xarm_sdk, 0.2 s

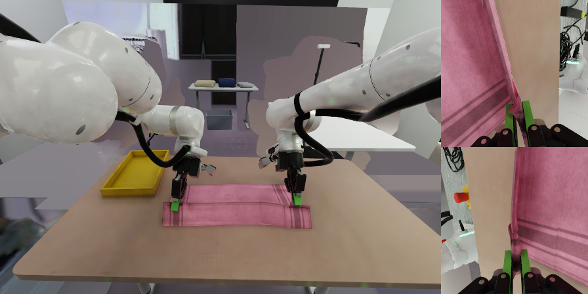R 425 -209 59, -70 1 -71, 71 -1 -70, 12. L 414 196 46, -69 15 -71, -72 2 69, 13. Camera -45 64 498, 89 -2 -45, -2 -100 2
right.set_servo_cartesian([424.8, -209.4, 59.1, -135.6, -0.1, 89.3])
right.set_gripper_position(115)
left.set_servo_cartesian([414.2, 195.6, 46.3, 135.7, 5.6, -96.7])
left.set_gripper_position(126)

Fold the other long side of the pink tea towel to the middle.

right.set_servo_cartesian([425.9, -208.8, 59.5, -135.7, -0.4, 89.3])
right.set_gripper_position(3)
left.set_servo_cartesian([415.0, 196.1, 46.3, 135.8, 5.7, -96.7])
left.set_gripper_position(3)
